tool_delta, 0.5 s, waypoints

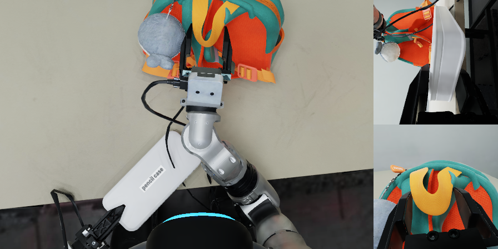R 34 689 267, 8 -12 99, 100 -1 -8, 49. L -126 891 -16, 69 3 72, -2 100 -2, 29. Camera 914, 0 99 17, 100 0 0

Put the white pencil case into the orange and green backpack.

R511531483525501504457 L422443480501481458471
